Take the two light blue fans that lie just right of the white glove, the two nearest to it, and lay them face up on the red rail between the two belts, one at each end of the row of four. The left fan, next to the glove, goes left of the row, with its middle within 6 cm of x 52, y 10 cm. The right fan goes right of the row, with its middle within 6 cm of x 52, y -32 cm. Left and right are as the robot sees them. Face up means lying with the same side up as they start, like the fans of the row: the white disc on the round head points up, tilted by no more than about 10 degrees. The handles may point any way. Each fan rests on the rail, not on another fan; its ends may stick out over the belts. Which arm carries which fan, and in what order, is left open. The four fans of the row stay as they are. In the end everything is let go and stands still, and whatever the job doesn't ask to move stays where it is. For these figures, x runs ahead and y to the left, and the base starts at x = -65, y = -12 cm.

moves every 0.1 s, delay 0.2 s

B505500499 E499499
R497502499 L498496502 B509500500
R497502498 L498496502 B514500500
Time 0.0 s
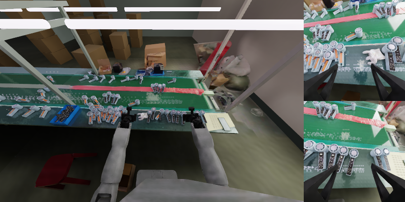C550 R590684363509563577599487498090e579652213 L446685364493562578599515497089e451651214 E500551

R497501499 L499497501 B517500499
R498501499 L499497501 B518500499
L499498501 B518500500
L499498501 B518500500
B518500500
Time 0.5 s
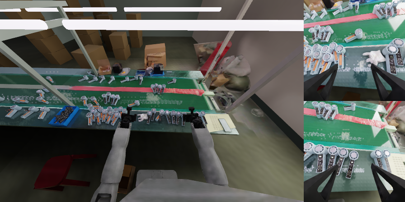C550 R587690360510563577599487498090e575658210 L442691362493562578599515497089e447658210 E500551

B514500500
B509500500
hold
hold
hold
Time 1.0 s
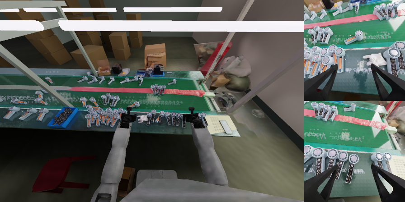C550 R589685359510563577599487498090e576653209 L445686361493562578599515497089e449653210 E500551

L511504501499501499460
L521508501497501499460
L532512502495502498469
L539514503494503497489
L532511503495503497500
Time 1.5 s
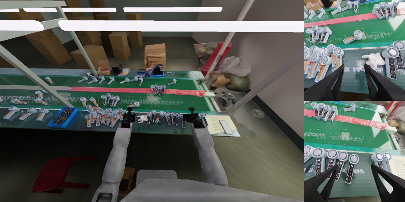C550 R589685359510563577599487498090e576653209 L450688361495565576599513495044e451653211 E500551

L528510504494503497500
L531511503493503497500
L532512504493503497500
L536512504493504497500
L539514503492504496500
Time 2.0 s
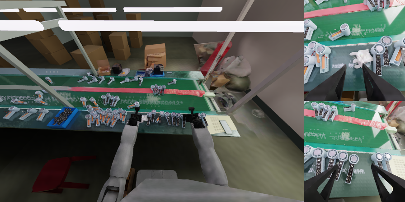C550 R589685359510563577599487498090e576653209 L465694362502573568599508489043e457653216 E500551

L532512504493503497500
L528512505494503497500
L526513504495503498500
L522513504496502498500
L517513503497501498500
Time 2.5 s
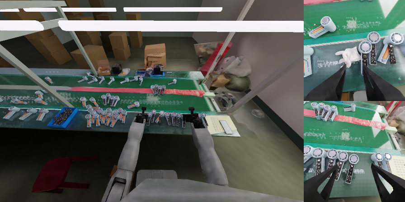C550 R589685359510563577599487498090e576653209 L481701363508580559598502483043e463652223 E500551

L513512503e499499508
L509510503e495499507
L507508503499501500500
L501506503
L499505503
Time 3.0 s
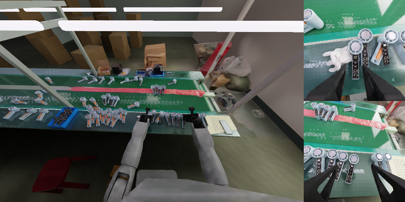C550 R589685359510563577599487498090e576653209 L489707363512582556598498480043e464652226 E500551

L500505503
L500507502
L501508502e494499504
L501505502e492500504
hold
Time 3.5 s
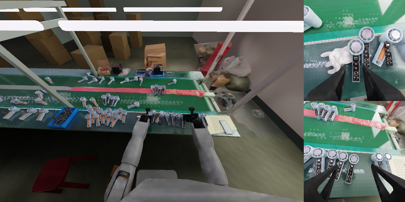C550 R589685359510563577599487498090e576653209 L488710365511582556598499482043e464651228 E500551

L497499501
L497499501
L498500500
hold
hold
hold
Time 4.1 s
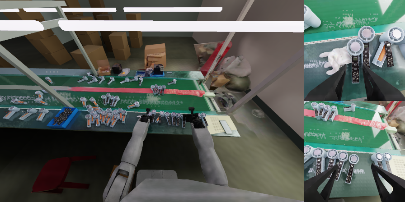C550 R589685359510563577599487498090e576653209 L489710365511582556598499481043e463651229 E500551

L501507505
L503514510
L503520510
L504519508
L505517505499499500500
L505514502
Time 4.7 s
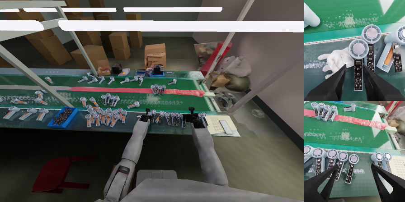C550 R589685359510563577599487498090e576653209 L488717368510582556598500482043e463650233 E500551

L505510501e496499505
L502512499e492499504
L499510499
L496507500
L499506500
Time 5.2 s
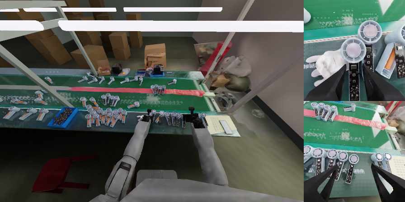C550 R589685359510563577599487498090e576653209 L491722369511583555598499482043e463650236 E500551

L501506501
L502507500
L502504500
L502502500
hold
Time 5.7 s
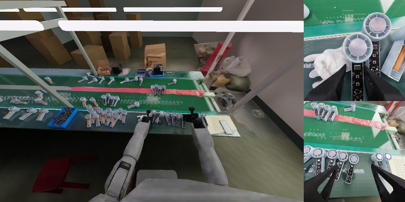C550 R589685359510563577599487498090e576653209 L490725368511583555598499482043e463650236 E500551

Le496500500
Le496500500
hold
hold
hold
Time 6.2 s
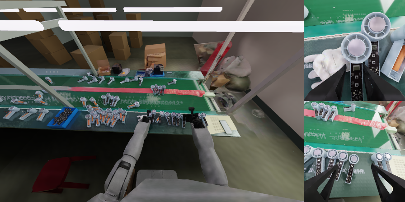C550 R589685359510563577599487498090e576653209 L490725369510583555598500482043e462649237 E500551

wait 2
R500500500500500500460 L502499499501500500460
R500500500500500500460 L503500499501500500460
R500500500500500500469 L502500499500500500472
R500500500500500500489 L501500500500500500477
R487502502 L501499500500500500477
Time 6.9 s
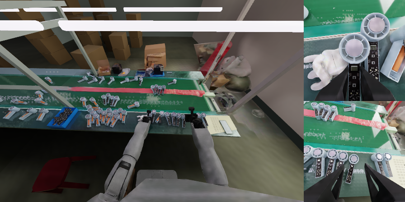C550 R589685359510563577599487498043e576653209 L490725369511582556598499482024e462649237 E500551

R475504504498501501500 L501500500500500500477
R463507506497501502500 L501491500
R456507508497501503500 L500482500
R461505508497502502500 L500477500
R464506507496502502500 L501470502
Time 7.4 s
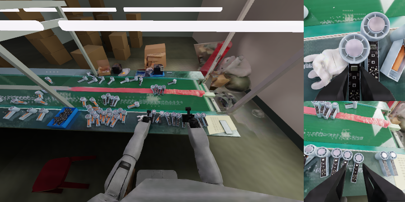C550 R578688360510566575599489496043e569653211 L491724368511583554598500482024e462650236 E500551

R463506507496502502500 L500464503e490501496
R461506507496502502500e480498513 L499460504e489501497
R472503505498501502500e492499509 L497473504
R472503506497501503500 L493476507
R475506506496503502500 L488474509500499500490
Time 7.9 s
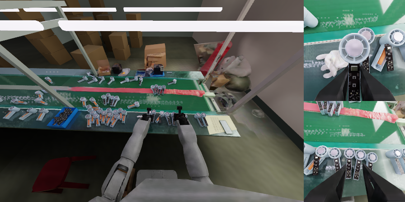C550 R559691363509571570600492494043e557652217 L491709368511583555598499482024e459650234 E500551

R468507507495503502500e480496516 L486467513
R469501506497501502500e492498512 L488473514
R469502506497500502500 L482484518502497500490
R473505506496502501500 L476495520501496500490
R482504505497502501500e495497512 L482496515501497500490e487496513
